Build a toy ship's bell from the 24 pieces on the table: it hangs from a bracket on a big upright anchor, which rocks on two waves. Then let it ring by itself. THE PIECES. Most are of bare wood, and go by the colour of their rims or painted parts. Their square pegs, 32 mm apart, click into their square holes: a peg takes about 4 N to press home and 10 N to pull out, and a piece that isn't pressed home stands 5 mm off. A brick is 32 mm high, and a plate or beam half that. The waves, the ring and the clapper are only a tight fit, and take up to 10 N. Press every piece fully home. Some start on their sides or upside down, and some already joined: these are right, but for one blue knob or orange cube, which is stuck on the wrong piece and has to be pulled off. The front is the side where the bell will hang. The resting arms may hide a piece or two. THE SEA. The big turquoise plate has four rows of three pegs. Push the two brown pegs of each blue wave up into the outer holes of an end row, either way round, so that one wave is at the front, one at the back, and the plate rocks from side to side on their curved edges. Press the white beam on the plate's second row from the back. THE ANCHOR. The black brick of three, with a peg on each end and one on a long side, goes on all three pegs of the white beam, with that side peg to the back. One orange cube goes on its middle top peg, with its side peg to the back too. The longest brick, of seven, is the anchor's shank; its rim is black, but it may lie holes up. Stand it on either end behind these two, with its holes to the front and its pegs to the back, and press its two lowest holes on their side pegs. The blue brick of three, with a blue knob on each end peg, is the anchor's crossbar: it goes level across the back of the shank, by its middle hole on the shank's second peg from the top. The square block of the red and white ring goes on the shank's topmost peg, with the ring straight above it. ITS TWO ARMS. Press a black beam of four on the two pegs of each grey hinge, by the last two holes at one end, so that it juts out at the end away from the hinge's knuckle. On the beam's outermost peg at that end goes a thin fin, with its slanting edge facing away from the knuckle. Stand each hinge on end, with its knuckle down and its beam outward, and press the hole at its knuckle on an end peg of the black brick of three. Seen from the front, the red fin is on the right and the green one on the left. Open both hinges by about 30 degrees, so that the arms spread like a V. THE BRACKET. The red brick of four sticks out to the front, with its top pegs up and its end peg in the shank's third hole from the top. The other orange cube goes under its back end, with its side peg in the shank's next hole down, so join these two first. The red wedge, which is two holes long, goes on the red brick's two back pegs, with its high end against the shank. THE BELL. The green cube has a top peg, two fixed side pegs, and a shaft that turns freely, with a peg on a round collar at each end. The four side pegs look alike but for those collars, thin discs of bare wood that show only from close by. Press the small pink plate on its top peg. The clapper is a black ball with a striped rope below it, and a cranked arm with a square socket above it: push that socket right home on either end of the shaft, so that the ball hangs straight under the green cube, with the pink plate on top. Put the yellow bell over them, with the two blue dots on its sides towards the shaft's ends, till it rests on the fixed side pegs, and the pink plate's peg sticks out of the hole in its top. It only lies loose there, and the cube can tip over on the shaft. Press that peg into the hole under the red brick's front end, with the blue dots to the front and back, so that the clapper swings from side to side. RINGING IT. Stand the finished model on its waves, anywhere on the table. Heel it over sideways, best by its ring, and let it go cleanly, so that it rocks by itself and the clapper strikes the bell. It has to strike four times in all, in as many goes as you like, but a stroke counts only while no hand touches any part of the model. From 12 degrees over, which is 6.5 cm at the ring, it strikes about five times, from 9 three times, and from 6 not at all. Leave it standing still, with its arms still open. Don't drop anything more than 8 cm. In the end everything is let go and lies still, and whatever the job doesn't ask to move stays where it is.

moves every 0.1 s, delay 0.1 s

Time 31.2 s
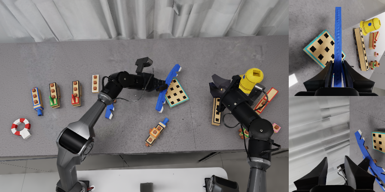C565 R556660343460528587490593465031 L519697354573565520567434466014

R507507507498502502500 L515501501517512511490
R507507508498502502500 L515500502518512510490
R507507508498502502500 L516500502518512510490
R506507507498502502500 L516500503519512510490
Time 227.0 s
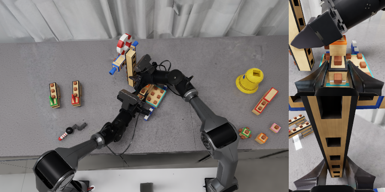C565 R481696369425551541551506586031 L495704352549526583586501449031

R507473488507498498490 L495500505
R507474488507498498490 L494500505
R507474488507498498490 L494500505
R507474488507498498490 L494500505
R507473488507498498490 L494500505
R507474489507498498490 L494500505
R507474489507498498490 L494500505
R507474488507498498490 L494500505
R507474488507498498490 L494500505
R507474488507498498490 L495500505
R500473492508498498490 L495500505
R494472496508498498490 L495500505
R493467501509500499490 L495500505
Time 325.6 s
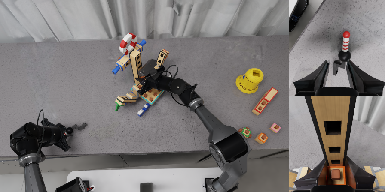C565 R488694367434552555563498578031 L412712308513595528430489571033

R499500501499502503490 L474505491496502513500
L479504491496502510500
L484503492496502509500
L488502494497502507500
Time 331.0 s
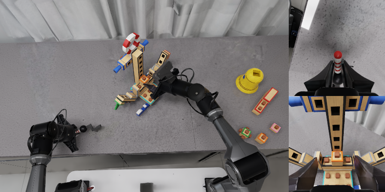C565 R501683356433550555564500577069 L424713309507596527455479587013

R503506487495499502500 L529484514512513502490
R503507482493499504500 L532483515513515503490
R502507483493499504500 L528483514512512502490
R501509476491498507500 L530481515513513502490
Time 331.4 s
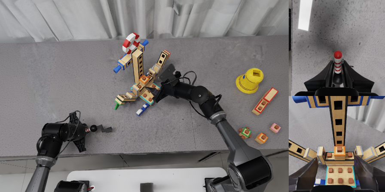C565 R503684352432551553563503577069 L434712311510595530471474592013

R502512469488498509500 L534479517514515502490
R501512471489497508500 L530480517513513501490
R500513468488497508500 L532480518513513500490
R500514465487496509500 L536480519514515500490
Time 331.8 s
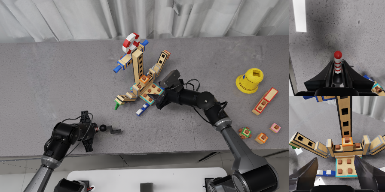C565 R505685344429551548562515577069 L444710312513593534487468594013

R499513469488496508500 L532480519513513500490
R499514467487496509460 L535479519514513500490
R499515463485495510460 L539478519514515500490
R498514467486495509473 L534478518513513499490
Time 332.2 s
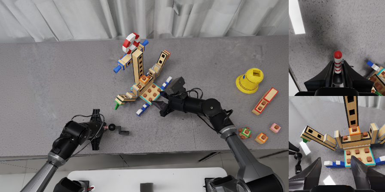C565 R507687335425550542560527575045 L455709314517592536503463593013

R497514464486495509493 L537477519514514499490
R497514461485495510500 L540476519515516499490
R497513466486495510500 L535476518514514498490
R495513467485494510500 L536474518514515498490
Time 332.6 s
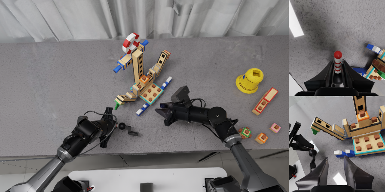C565 R509690325421549536557538573028 L466708316520590538518459589013

R494513469485495510500 L536474517514515498490
R493513469486495510500 L537473517515515497490
R493510476488495509500 L527475516513511496490
R490508483490495508500 L523474515513509496490
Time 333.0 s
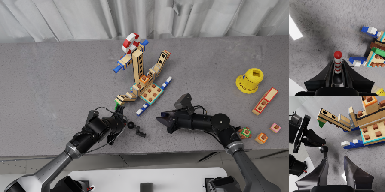C565 R509692317417548530553548570028 L475707318524589538531455584013

R488508487491496507500 L522474514512509496490
R487509487492496507500 L523473514512509496490
R487509488492496506500 L521473514512508495490
R488509490493496505500 L519473513512506495490
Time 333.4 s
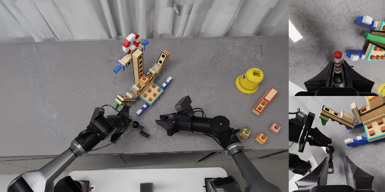C565 R508693315416546528551552569028 L480707319526589538539454580013

R489508491493496505500 L518473513512506494490
R489509490492496505500 L517472513512506494490
R489510490492496505500 L517472513512506494490
R489510491492496505500 L516472513511505494490
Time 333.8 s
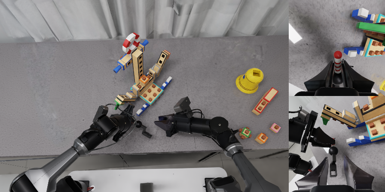C565 R507694314415545527550553569028 L483707319528588538543453577013

R490509492492496505500 L514472512511504494490
R491509492493496504500 L511473512510503494490
R492510492493496504500 L509473511510502494490
R492510493493497504500 L508473511510502494490
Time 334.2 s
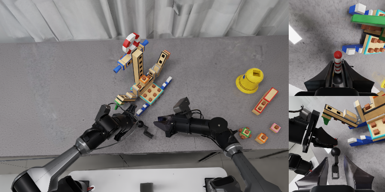C565 R506694314415545527549553569028 L484706320528588538545452576013

R492509493492497504500 L508473511510502494490
R493506493494497503500 L508473511510502494490
R495503494496497502500 L507476509509501494490
R497501495498497502500 L504482506506501496490
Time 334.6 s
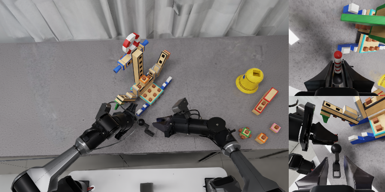C565 R505696313414544524548558566028 L486704322531586542545448573013

R499500497 L502489503504500497490
L501495501
L500498501
hold
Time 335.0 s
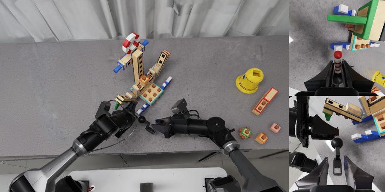C565 R504696312412543521545559566028 L487700323533582546544443570013

hold
hold
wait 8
R495504502497499504500
R490507504495498509500
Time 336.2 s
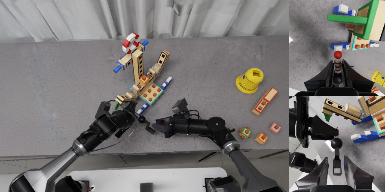C565 R504696312412543521545560566028 L487700323534582546544443570013

R491506503496498508500
R490504502498499505500
R490501501
R489501500
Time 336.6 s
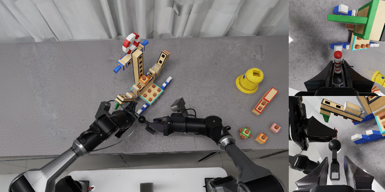C565 R502699314409538519541565564028 L487700323534582546544443570013

R491501500
R491500501
R491500501
R491499501
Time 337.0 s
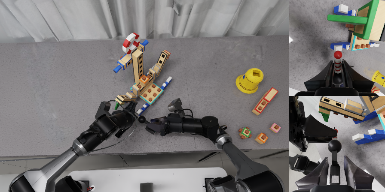C565 R499700314409538518541566563028 L487700323534582546544443570013

R492497501
R494496500
R495495499
R496495499
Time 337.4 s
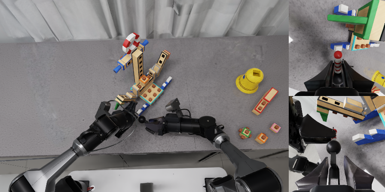C565 R498701314410539518541566562028 L487700323534582546544443570013

R497495499
R498495499
R498494499502499501471
R498495499502499501471
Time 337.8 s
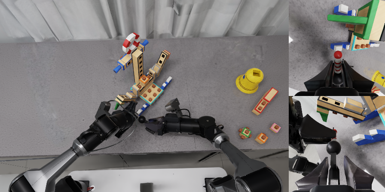C565 R497701314409538518541566563021 L487700323534582546544443570013

R498496499501499501486
R500498500501500500490
R500498500501500500490
R500498500501500500490
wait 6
L500500499500501500521
L500500499500500500521
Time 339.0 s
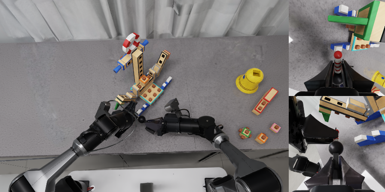C565 R497701314409538518540566564010 L487700323533582546543443570015

L501500500499500500515
hold
hold
L500502499
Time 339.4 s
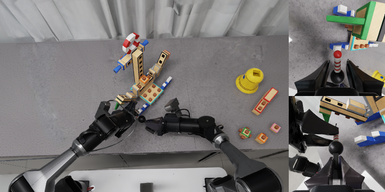C565 R497700314409538518540565564010 L487699323534582546543443570032

L500502499
L495492494
L490480488
L488473484501500499506
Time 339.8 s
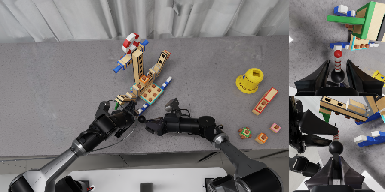C565 R497700314409538518540565564010 L486698322533583545544444570032

L488470483502501498506
R501486501493503503491 L493479487501501497500
R502473502487506506491 L497488492
R502466502482508508491 L501490493502502494500
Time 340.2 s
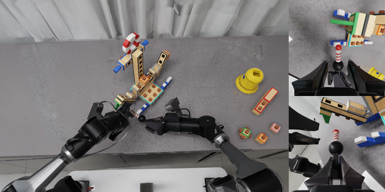C565 R497698315409537519540568562010 L483690318535581547542442569037

R502467501480508508491 L503487493503503490500
R502472502480508508491 L505485492505503486500
R502475503480509508491 L507485493505503484500
R503478505480510508491 L508485494505503483500
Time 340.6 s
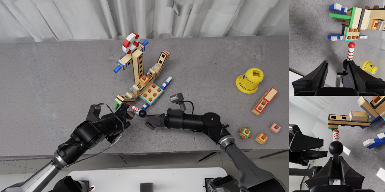C565 R497687315408533520538582542010 L484686315545576548538436566037

R503479506480510508491 L509484494505504482500
R504481508480511507491 L509483494505504481500
R504482508480511507491 L509482495505503481500
R504485509480511508491 L509481496505503481500
